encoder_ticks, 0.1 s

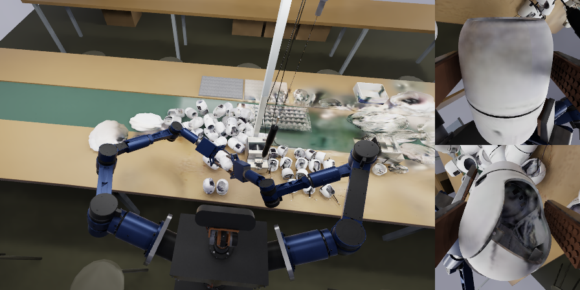R joints 1 56 -127 -148 -64 22, 404 -12 236, 61 47 -64, -70 -7 -71, 68. L joints 14 60 -60 8 -63 146, 426 -8 211, -33 -86 -39, 64 -51 58, 73. Camera -183 19 1285, 55 3 -83, 9 -100 3
2054,2680,608,360,1324,2301,68,2208,2736,1368,2142,1327,3706,73

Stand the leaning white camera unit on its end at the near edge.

2026,2665,593,332,1323,2301,61,2210,2735,1387,2141,1309,3711,75
